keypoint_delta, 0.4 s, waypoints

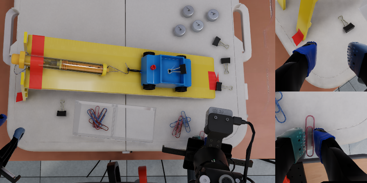R 120 626 -9, 5 93 35, 99 1 -17, 9. L -252 544 20, 42 68 61, 82 0 -57, 37. Camera 638, -2 99 16, 100 2 0

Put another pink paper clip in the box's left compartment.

R501498500489499501510499497 L500500500504500497496500502
